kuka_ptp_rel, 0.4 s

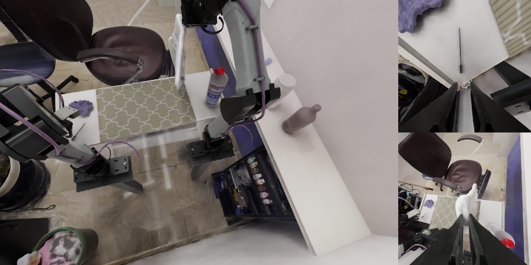R joints 5 82 114 -82 -13 2, 307 -162 416, 62 29 -73, 22 -96 -19, 9. L joints 34 84 44 -53 -2 68, 169 350 62, -6 1 -100, -57 -82 2, 21. Camera -209 -23 780, 35 -21 -91, -25 -96 13

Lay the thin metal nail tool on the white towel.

R: PTP_REL {A1 0.00, A2 0.00, A3 0.00, A4 0.00, A5 0.10, A6 0.00}
R: GRIP(0.0)
L: PTP_REL {A1 0.23, A2 0.39, A3 0.22, A4 -0.08, A5 0.33, A6 0.21}
L: GRIP(22.0)
